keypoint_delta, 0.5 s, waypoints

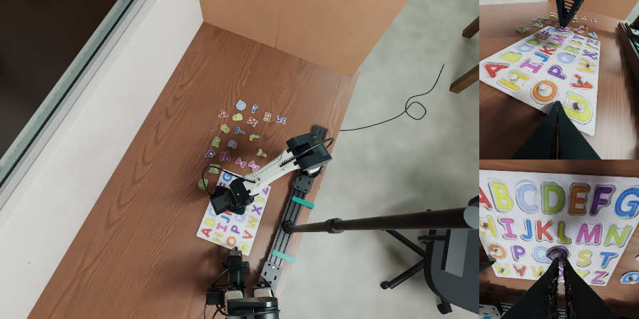R -8 1048 133, -9 100 -1, 26 3 96, 8. L -8 1096 -47, 1 48 88, 99 -11 5, 0. Camera 1115, 0 96 29, 100 0 0

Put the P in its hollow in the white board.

R487500434500499505512501479 L501503497502518490502518490
